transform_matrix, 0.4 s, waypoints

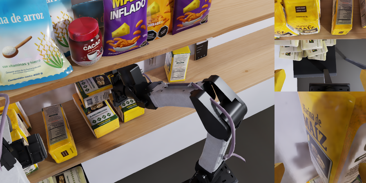R 446 -55 169, 82 31 -47, -50 -1 -87, 94. L 190 272 328, 47 -1 -88, 1 -100 2, 94. Camera -175 119 915, 56 -27 -78, -43 -90 0
right matrix: 0.271 -0.497 0.824 0.446 -0.951 -0.005 0.310 -0.055 -0.150 -0.868 -0.474 0.169; gripper: 0.094
left matrix: 0.885 0.008 0.466 0.190 0.016 -1.000 -0.013 0.272 0.465 0.019 -0.885 0.328; gripper: 0.094

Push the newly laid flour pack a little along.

right matrix: 0.064 -0.570 0.819 0.434 -0.998 -0.022 0.063 -0.054 -0.018 -0.821 -0.570 0.151
